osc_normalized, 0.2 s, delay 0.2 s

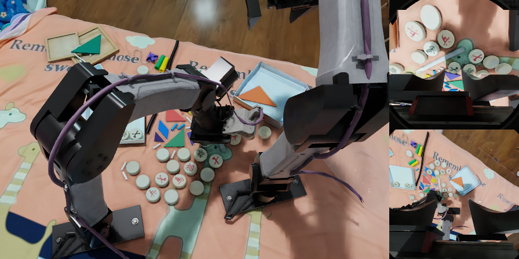R 276 -253 319, 45 -1 -89, -2 -100 1, 87. L 177 -108 36, -13 -33 -94, -91 42 -2, 46. Camera -123 4 716, 43 -11 -90, -24 -97 0

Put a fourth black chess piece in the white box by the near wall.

[0.000, 0.000, 0.000, 0.000, 0.000, 0.000, -1.00, -0.003, 0.005, -0.027, 0.007, 0.011, 0.008, -0.08]
